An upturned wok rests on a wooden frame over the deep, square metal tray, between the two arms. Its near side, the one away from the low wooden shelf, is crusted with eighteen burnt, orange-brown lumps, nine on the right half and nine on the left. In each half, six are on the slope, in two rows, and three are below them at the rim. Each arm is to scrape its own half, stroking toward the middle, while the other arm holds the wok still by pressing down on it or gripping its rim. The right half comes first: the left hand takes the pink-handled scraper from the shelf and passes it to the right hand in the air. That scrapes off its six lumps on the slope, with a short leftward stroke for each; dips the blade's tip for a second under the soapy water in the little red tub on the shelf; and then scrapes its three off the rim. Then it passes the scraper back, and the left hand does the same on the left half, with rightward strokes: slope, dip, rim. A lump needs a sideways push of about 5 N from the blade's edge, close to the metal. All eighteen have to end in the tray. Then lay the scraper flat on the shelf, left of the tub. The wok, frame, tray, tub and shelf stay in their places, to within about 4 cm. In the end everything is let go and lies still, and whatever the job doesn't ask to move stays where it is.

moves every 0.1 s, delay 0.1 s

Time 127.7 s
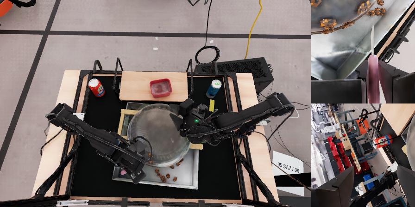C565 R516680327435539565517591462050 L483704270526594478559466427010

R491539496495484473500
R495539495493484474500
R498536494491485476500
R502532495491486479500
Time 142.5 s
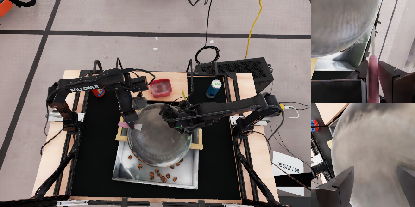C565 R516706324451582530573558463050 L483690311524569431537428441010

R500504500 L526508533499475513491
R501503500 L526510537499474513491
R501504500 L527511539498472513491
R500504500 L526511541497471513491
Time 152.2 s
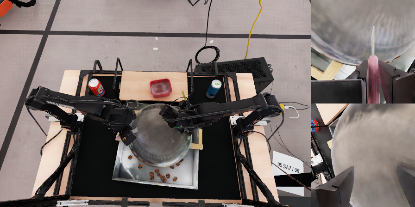C565 R516706324451582530573558463050 L474701304541590483548463420010

R500503499 L461515479514531495491
R500503500 L467513485512527495491
R500504500 L473511490509521496491
R501504500 L481509493507516497491
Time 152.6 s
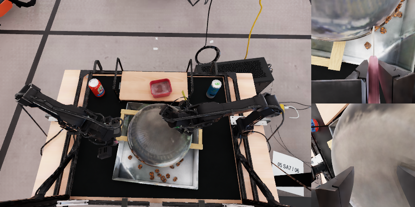C565 R516706324451582530573558463050 L458707295540590482508477403010

R501503500 L489506496505509498491
R500504500 L496502499502504499491
R500504500
R501504500
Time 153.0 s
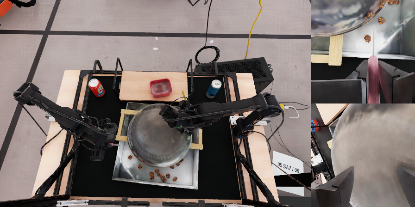C565 R516706324451582530573558463050 L454709293541590482496483402010

R501504500
R501503500
R500503500
R500503500
R500504499
R500504500
R501504499 L502510499501499502491
R501504499 L503520497502499503491
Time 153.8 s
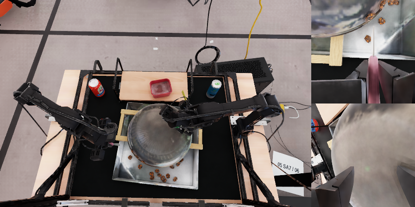C565 R516706324451582530573558463050 L454709294541590483496483402010

R500504499 L507525499503500503491
R501504500 L509525501503500503491
R501504500 L513523504502499503491
R501503500 L514523504502500503491
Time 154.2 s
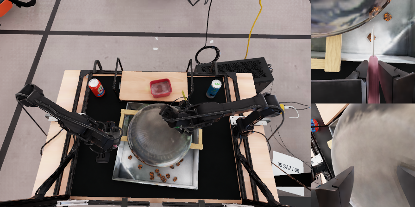C565 R516706324451582530573558463050 L457718293537592486497486401010

R500504500 L518518506502500503491
R500504500 L520515506502500503491
R500504500 L516508500
R501504499 L509503494
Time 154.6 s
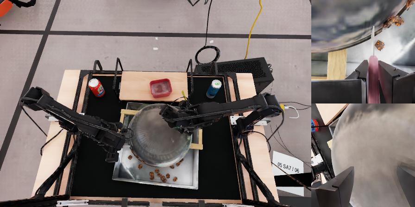C565 R516706324451582530573558463050 L465726294533594488497488401010

R500503500 L506501492
R500504500 L506501492
R500503500 L506500492
R501504500 L508500492
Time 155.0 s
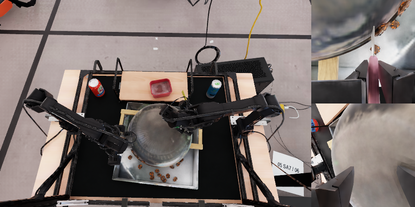C565 R516706324451582530573558463050 L466726291533594488497488401010

R501504500 L498498490500493499491
R500504500 L486497488501487500491
R500504500 L495499489501485500491
R500504500 L509502493500486500491
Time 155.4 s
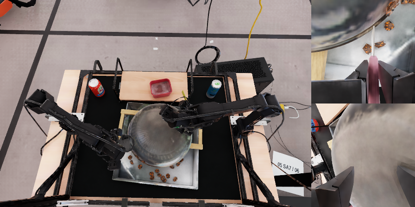C565 R516706324451582530573558463050 L465725287534594493511489401010

R501503500 L515502497500491500491
R501504499 L512502499500495500491
R500503499 L510501498
R501503500 L508501495
